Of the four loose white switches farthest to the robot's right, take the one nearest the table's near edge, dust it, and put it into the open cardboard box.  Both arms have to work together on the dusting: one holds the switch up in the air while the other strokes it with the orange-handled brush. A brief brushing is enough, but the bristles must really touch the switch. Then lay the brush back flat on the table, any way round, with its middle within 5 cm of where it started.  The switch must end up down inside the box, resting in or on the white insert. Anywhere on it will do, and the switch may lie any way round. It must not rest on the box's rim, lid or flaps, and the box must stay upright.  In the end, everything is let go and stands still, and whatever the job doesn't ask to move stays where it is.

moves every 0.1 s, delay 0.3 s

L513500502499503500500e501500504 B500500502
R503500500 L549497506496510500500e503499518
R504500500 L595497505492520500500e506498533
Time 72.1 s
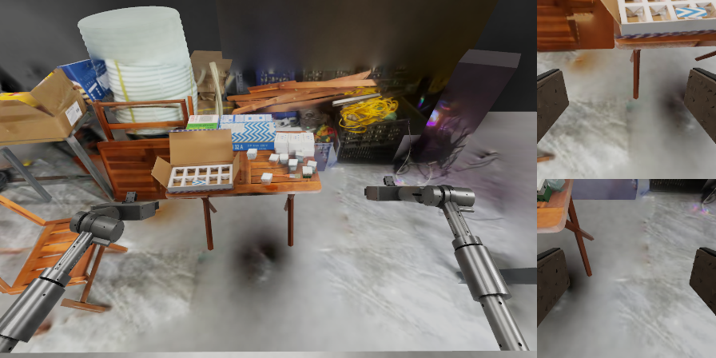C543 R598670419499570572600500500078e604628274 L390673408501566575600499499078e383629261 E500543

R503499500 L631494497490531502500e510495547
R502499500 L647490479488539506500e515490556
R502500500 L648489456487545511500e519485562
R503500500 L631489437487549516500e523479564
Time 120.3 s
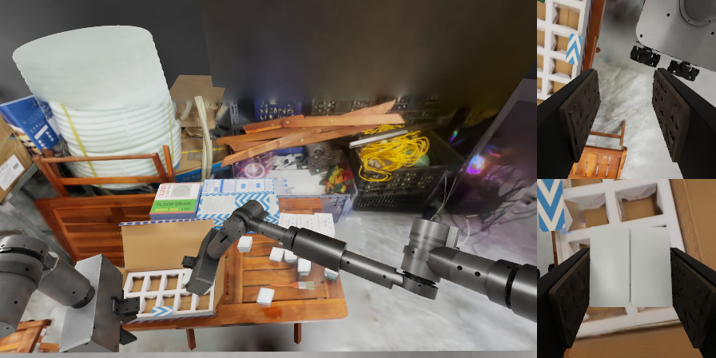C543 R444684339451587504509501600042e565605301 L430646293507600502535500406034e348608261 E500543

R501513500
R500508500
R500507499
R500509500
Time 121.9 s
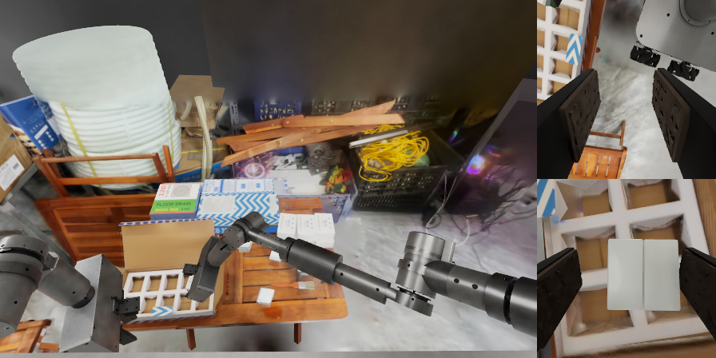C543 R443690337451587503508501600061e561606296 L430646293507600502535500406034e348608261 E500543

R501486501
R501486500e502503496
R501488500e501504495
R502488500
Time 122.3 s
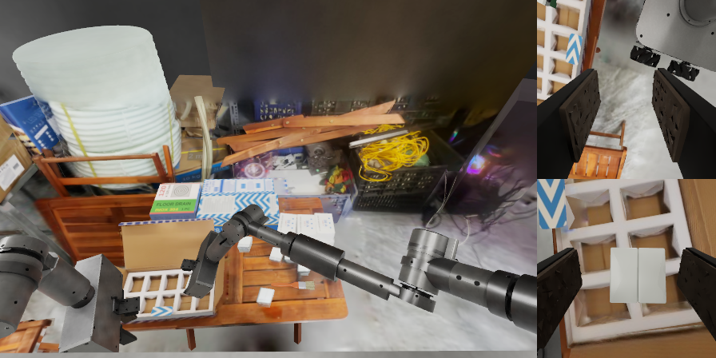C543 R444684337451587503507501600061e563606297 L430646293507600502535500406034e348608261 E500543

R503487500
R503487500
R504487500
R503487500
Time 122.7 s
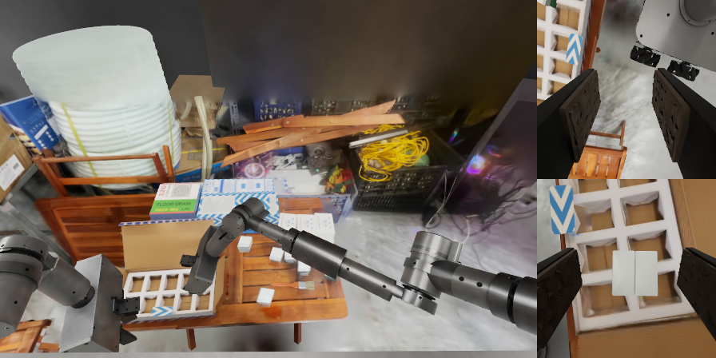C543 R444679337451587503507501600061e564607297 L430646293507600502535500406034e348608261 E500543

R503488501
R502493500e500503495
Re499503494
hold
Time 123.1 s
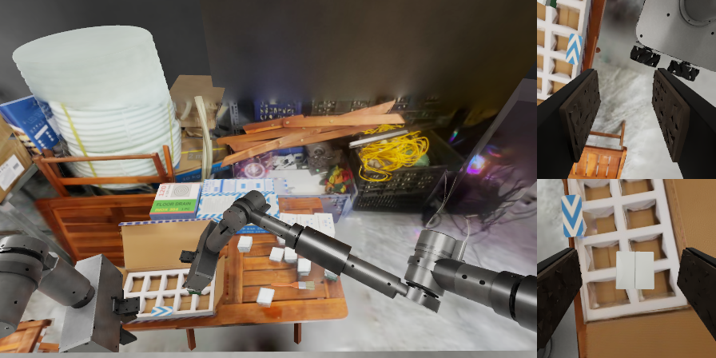C543 R446672337451587503507501600061e566608298 L430646293507600502535500406034e348608261 E500543

hold
hold
hold
hold
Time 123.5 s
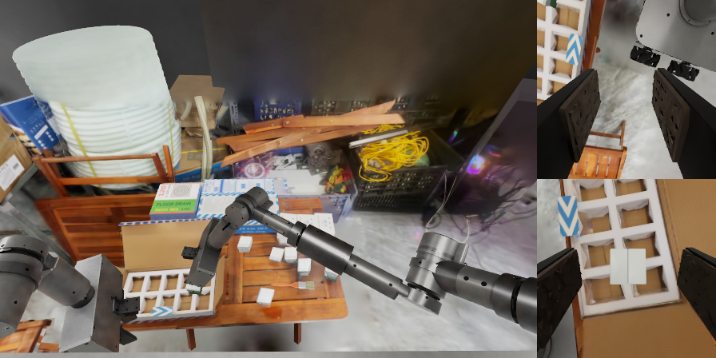C543 R447672339451587504509501600061e567608297 L430646293507600502535500406034e348608261 E500543

hold
hold
hold
hold
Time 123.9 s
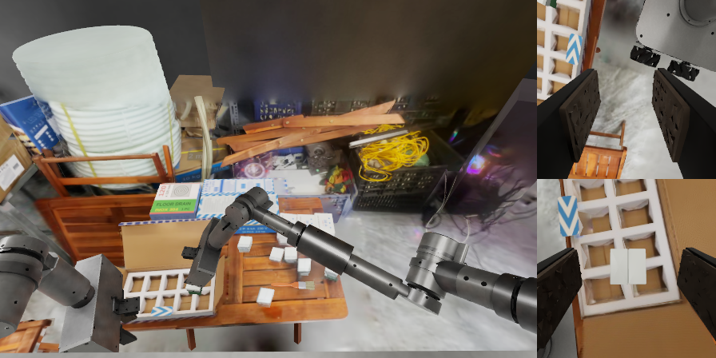C543 R447672339451587504509501600061e567608297 L430646293507600502535500406034e348608261 E500543

hold
hold
hold
hold
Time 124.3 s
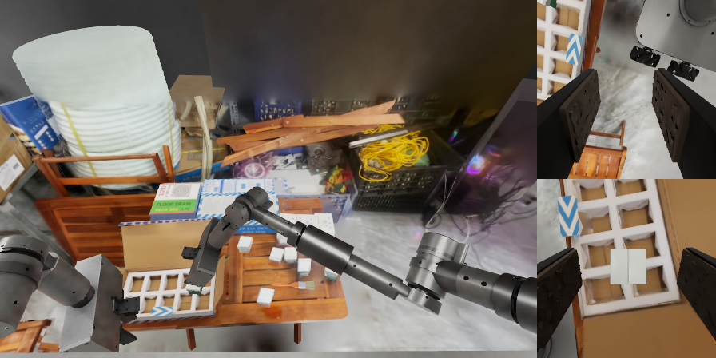C543 R447672339451587504509501600061e567608297 L430646293507600502535500406034e348608261 E500543

hold
hold
hold
hold
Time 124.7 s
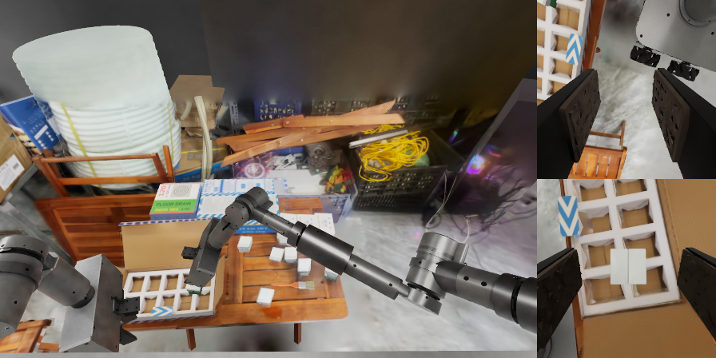C543 R447672339451587504509501600061e567608297 L430646293507600502535500406034e348608261 E500543

done
